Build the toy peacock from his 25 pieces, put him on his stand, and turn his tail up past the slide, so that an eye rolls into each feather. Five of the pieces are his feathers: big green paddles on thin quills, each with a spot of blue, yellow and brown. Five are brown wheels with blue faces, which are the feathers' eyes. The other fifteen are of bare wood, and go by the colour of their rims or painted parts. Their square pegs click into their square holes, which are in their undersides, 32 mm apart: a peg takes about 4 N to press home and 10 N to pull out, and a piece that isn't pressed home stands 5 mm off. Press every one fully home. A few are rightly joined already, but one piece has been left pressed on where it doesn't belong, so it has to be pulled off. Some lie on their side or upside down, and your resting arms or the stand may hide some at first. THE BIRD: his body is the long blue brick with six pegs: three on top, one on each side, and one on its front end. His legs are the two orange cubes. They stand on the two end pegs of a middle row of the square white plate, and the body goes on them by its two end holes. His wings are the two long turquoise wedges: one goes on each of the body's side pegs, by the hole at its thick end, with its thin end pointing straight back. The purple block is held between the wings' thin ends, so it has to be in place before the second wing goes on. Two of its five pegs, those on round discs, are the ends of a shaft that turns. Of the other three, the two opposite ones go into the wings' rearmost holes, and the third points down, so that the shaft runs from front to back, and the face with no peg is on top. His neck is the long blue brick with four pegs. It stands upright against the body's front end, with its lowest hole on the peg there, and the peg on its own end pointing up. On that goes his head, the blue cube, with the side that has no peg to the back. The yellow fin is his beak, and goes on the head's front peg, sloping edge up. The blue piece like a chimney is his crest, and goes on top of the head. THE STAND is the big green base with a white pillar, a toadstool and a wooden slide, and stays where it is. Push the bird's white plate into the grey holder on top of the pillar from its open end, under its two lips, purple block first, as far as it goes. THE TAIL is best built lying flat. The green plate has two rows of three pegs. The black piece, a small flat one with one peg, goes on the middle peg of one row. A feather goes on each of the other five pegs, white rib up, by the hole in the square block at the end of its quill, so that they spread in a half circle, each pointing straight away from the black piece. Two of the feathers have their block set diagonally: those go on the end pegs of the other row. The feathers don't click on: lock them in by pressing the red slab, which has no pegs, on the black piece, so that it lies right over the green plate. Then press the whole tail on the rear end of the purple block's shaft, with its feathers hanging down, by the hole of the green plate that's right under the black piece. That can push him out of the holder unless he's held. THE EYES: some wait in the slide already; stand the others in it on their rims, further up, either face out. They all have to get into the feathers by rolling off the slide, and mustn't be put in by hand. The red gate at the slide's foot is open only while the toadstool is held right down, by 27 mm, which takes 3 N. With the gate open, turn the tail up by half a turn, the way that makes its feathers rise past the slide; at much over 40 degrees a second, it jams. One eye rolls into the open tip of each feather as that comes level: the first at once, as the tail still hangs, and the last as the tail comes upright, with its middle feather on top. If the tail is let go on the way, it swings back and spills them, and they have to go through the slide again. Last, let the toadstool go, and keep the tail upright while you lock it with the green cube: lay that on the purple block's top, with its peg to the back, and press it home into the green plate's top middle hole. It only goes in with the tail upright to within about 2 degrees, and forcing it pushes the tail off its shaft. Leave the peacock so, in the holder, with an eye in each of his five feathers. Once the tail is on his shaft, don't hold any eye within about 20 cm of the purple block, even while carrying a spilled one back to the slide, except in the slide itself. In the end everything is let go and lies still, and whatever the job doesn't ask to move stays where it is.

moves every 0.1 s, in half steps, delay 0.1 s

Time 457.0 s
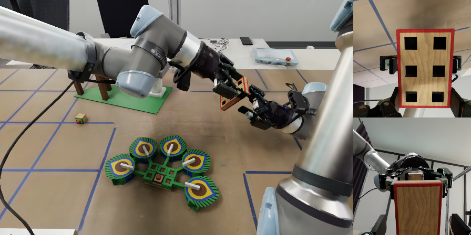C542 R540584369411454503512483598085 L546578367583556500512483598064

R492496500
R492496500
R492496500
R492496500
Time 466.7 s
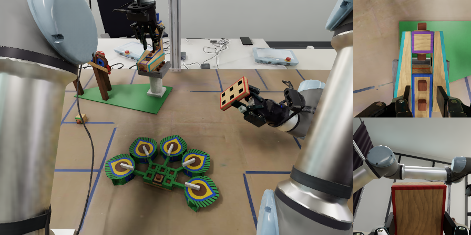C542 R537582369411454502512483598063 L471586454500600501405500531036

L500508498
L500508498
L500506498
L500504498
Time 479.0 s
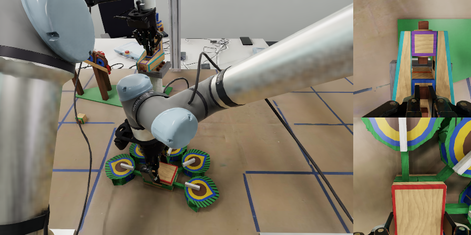C542 R485637338514599497531499595063 L471590453500600503405499531013

R500508500
R500508500
R500508500
R500508500
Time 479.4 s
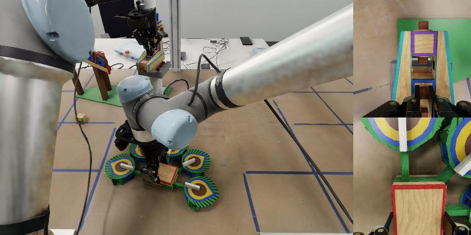C542 R485638338514599497531499595063 L471590453500600503405499531013

R500506500
R500506500
R502504500
R500500500
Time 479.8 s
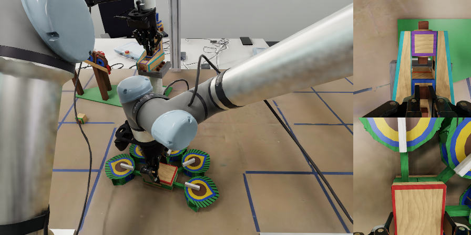C542 R485638338514599496531499595063 L471590453500600503405499531013

hold
hold
hold
hold
R500498500
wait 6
R500488500
R500480500
R500470500
R498464502
R498462502
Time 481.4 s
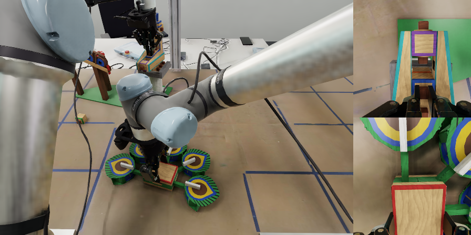C542 R485635338514599496531499595063 L471590453500600503405499531013

R498460502
R500468502
R500478500
R500486500
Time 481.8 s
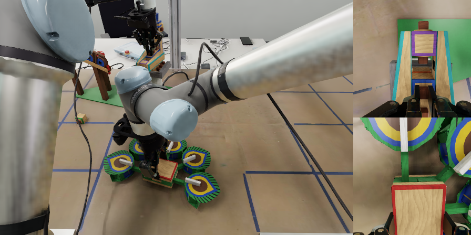C542 R485632338514599496531499595063 L471590453500600503405499531013

R500492500
R500496500
hold
hold
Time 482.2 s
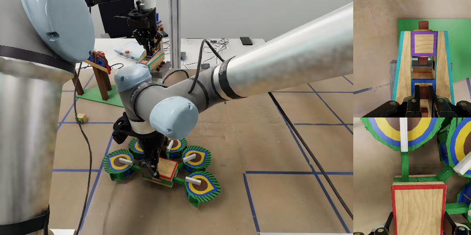C542 R485631338514599497531499595063 L471590453500600503405499531013

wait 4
R506500506502498498490
R526494522504490488490
R557484547508480476490
R591466575512466460490
R623446605513454444490
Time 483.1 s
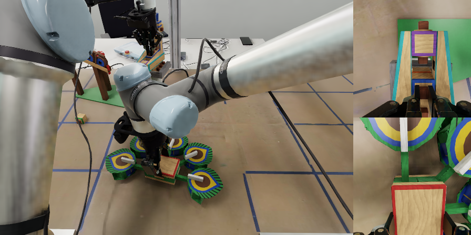C542 R489630341520598500526495596063 L471590453500600503405499531013

R647422626513444428490
R662396642511438418490
R664370650507434410490
R656352650501434406490
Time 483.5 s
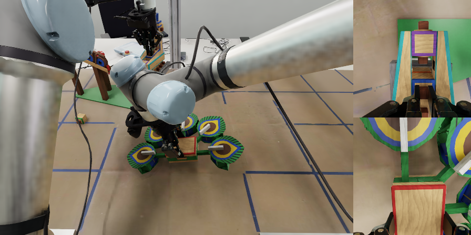C542 R510618359550585515496485599063 L471590453500600503405499531013

R640342642495436406490
R617344627491444412490
R591362607491454424490
R565392579491466442490
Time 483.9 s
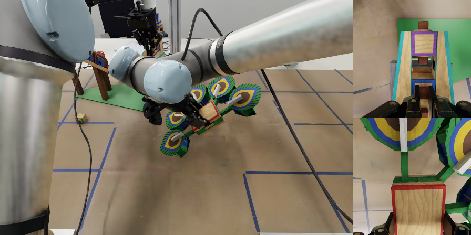C542 R523602373570566528470492595063 L471590453500600503405499531013

R541428552494478462490
R522458532496488478490
R512478516498494488490
R506490508498496494490
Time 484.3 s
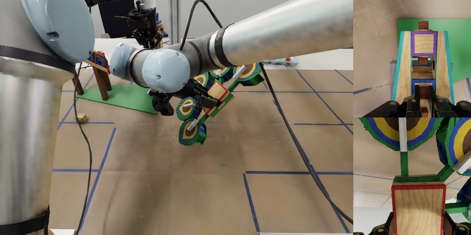C542 R528593379577555533461499592063 L471590453500600503405499531013

R502496504
hold
hold
hold
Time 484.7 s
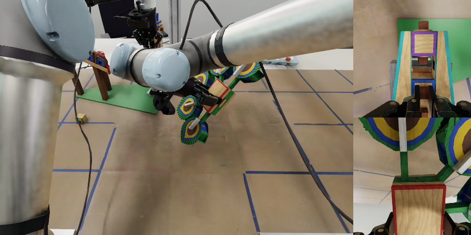C542 R528592380577554533460501592063 L471590453500600503405499531013

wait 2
R502500500500500498490
R508498496500500492490
R518492490500498480490
R528484486498496466490
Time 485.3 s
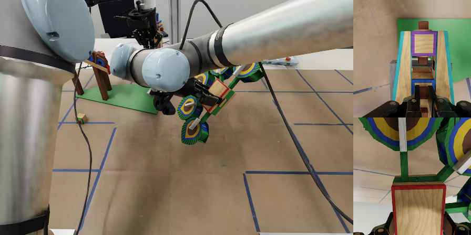C542 R529592380578553533460502592063 L471590453500600503405499531013

R532476482495490452490
R532468484495482440490
R524460490493474432490
R510456498493464428490
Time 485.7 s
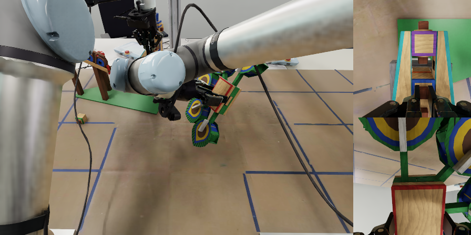C542 R533589378586536536457512590063 L471590453500600503405499531013

R492460510491454426490
R472468520489446426490
R450480527485438430490
R432498531479432438490
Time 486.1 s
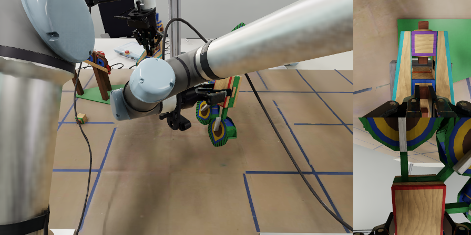C542 R533584379585510551448530580063 L471590453500600503405499531013

R416516531475430446490
R408534527472430456490
R410548519470436464490
R418554511470444472490
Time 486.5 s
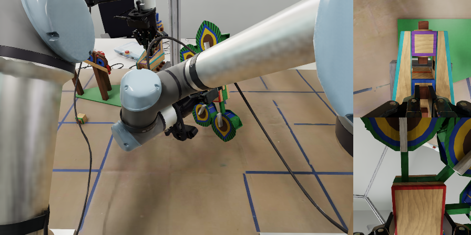C542 R523585383568499573437550559063 L471590453500600503405499531013

R430554505474454478490
R448544499480466486490
R468532496486478490490
R482520496492488494490
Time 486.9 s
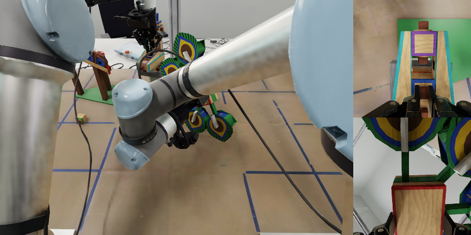C542 R515591384554502584432561542063 L471590453500600503405499531013

R492510496496494498490
R496506496
R498504496
hold
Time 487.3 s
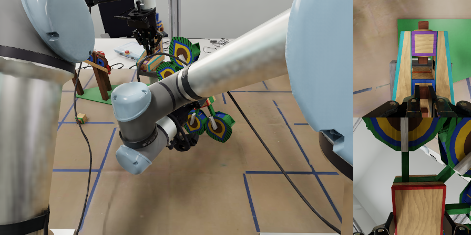C542 R514592384552503586432562539063 L471590453500600503405499531013

hold
R494502502498498498490
R482502514494496492490
R460502530490492484490
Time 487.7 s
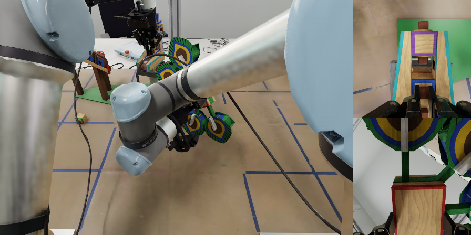C542 R514593384551504586432562538063 L471590453500600503405499531013

R433504553486486472490
R407506571482482462490
R383508587477476452490
R363510598475472444490
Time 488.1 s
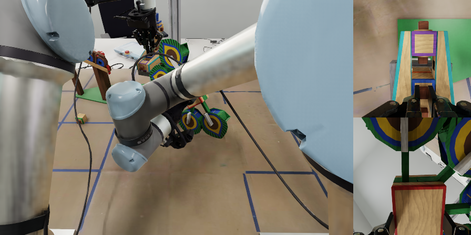C542 R505594390546504589438573529063 L471590453500600503405499531013

R349512606473470436490
R339514608475468430490
R335516608475468428490
R335516604479468426490
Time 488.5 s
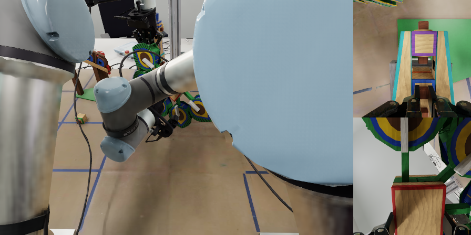C542 R487596403535503594457589513063 L471590453500600503405499531013

R343516596483470430490
R355514584487472434490
R373512571489476440490
R395510557493480450490
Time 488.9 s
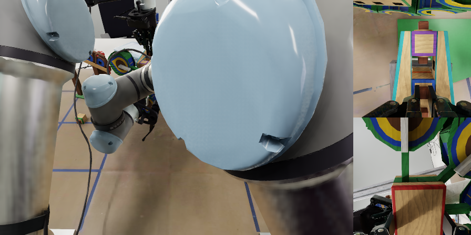C542 R469598414524502597483599503063 L471590453500600503405499531013

R422506543496486464490
R450504529498490476490
R472500516500494486490
R486498510500496494490
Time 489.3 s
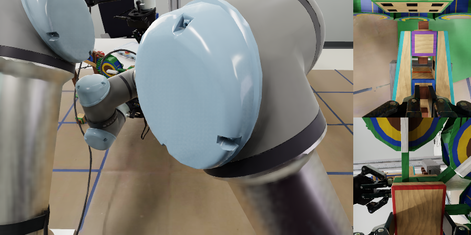C542 R460599418518500598498600500063 L471590453500600503405499531013

R492498506
R496496504
R498496504
R500496504
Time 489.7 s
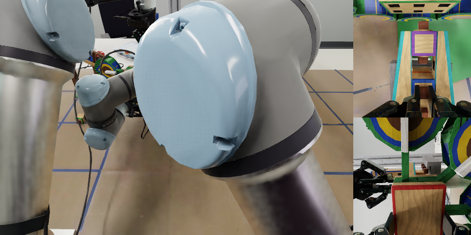C542 R459599419517500599499600500063 L471590453500600503405499531013

hold
hold
hold
hold
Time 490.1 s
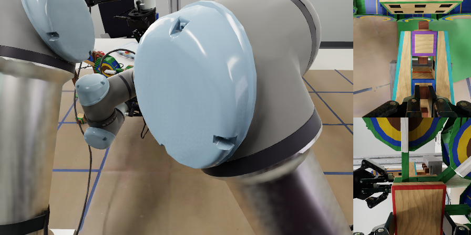C542 R459598419517500599499600500063 L471590453500600503405499531013

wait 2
R500502502
R498504506498500498490
R498506510
R496506512
R496506510
R498504510
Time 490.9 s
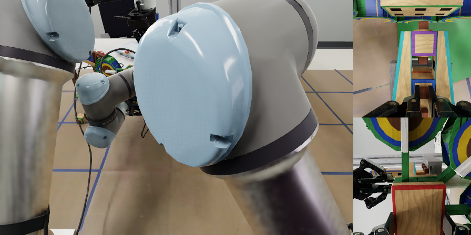C542 R459599421517501599500600499063 L471590453500600503405499531013

R500504510
R500504510
R500502510
R500502508
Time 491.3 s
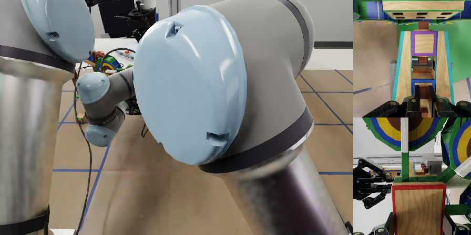C542 R459599422517501599500600499063 L471590453500600503405499531013

R500502508498498500490
R500502508
R500502506
R500502504
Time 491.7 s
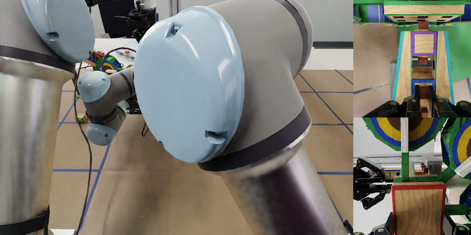C542 R459600423517501599500600499063 L471590453500600503405499531013

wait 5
R500500502
R502500504
R502500506
R502500506
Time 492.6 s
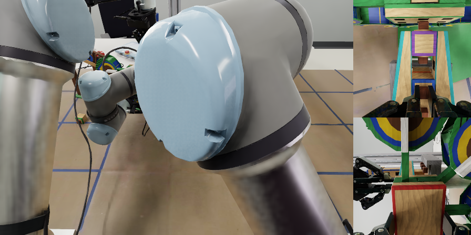C542 R459600423516502599500600498063 L471590453500600503405499531013

R502500506
R502500506
R502500506
R502500506
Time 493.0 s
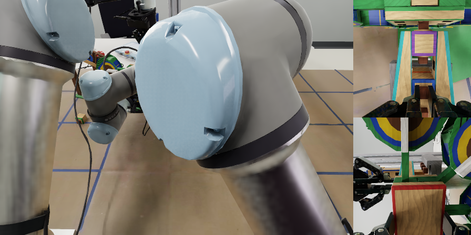C542 R459600424516502599500600498063 L471590453500600503405499531013

hold
hold
hold
hold
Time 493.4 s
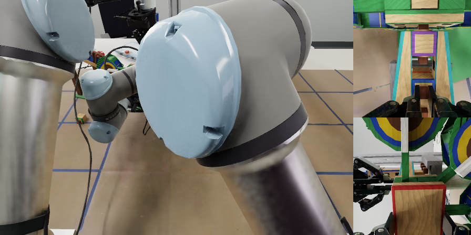C542 R460600425516502599500600498063 L471590453500600503405499531013

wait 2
R500500500
R500500502
R502498506
R502498506
R502498508
R502500510
R502500510
R504500510
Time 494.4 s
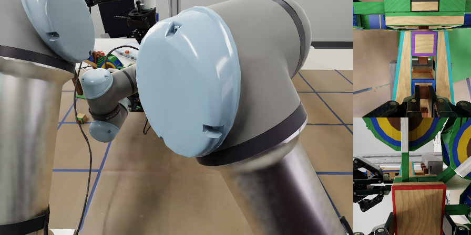C542 R460600425516502599500600498063 L471590453500600503405499531013

R502500510
R502498510
R502498510502502502490
R502498510
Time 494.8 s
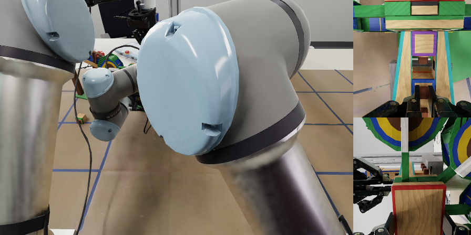C542 R460600426516502599500600498063 L471590453500600503405499531013

R504498510
R504498512
R506498510
R506498510
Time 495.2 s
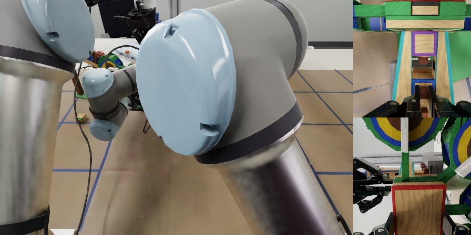C542 R460600426517501599499600499063 L471590454500600503405499531013

R506498508
R506498508 L502500496
R506498508 L502500496
R506498508 L502500496
R506498508 L500500496
R506498506 L500500496
R506498506 L500500496
R506498506 L500500496
R506498506 L500500496
R506498506 L500500496
R506498506 L500500496
R504498504 L500500496
R504498502 L500500496
R504498500 L500502496
R504498500 L500502496
R502498498 L500500496
R502498496 L500500496
R502498494 L500500496
R502498494 L500500496
R500498496
R500498496
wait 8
L500500502500500500521
L500500502500500500521
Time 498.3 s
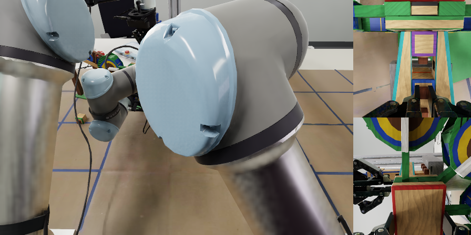C542 R460600426517501599499600499063 L471590453500600503405499531013

L500500502500500500521
L500500500500500500521
L500500500500500500519
L500504500
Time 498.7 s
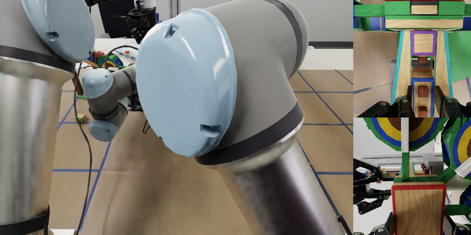C542 R460600426517501599499600499063 L470590453500600503405499531034

hold
hold
hold
hold
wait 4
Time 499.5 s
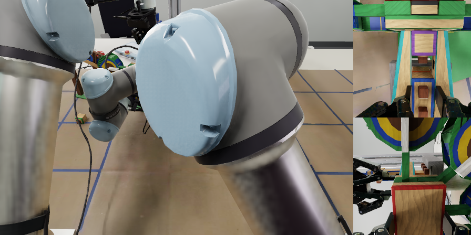C542 R460600426517501599499600499063 L471591453500600503405499531034

hold
L500492498
L500482498
L500474498500500500520
L500468500500500500520
L502464500500500500520
L500462500500500500520
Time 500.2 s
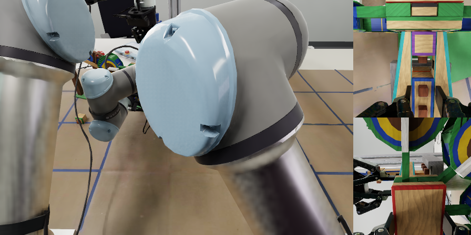C542 R460599426517501599499600499063 L470588453500600502405499531041

L500472500500500500513
L500480500
L502488500
L502492500
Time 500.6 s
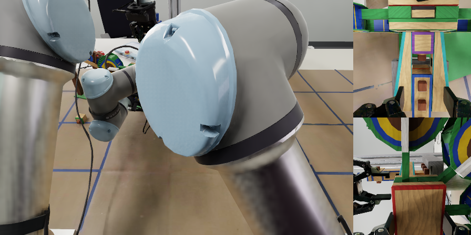C542 R460600426517501599499600499063 L470585453500600502405499531054

L502496500
L500496500
L500498498
L500498498
hold
L496498498500498500500
L486494496500492500500
L470490490500482500500
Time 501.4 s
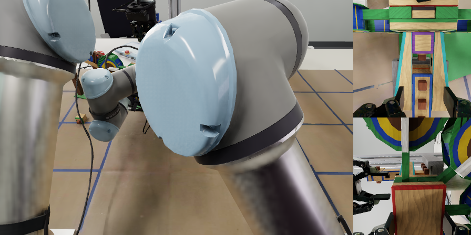C542 R460600426517501599499600499063 L471585453500600502405499530054

L450482485500468500500
L428478477500456500500
L408474469500442500500
L390472459500430502500
